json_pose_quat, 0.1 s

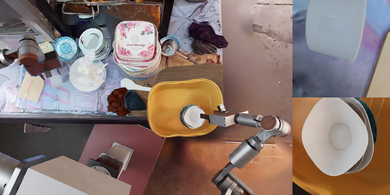R 475 -366 143, -6 54 -84, 51 -70 -50, 84. L 357 447 95, -25 -3 -97, -70 69 16, 76. Camera 308 -109 1258, 11 5 -99, 39 -92 0
{"right": {"position": [0.475, -0.366, 0.143], "rotation": [0.282, -0.921, -0.264, -0.046], "gripper": 0.084}, "left": {"position": [0.357, 0.447, 0.095], "rotation": [0.123, 0.389, -0.912, -0.038], "gripper": 0.076}}

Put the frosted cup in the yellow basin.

{"left": {"position": [0.357, 0.444, 0.094], "rotation": [0.122, 0.373, -0.919, -0.040]}}
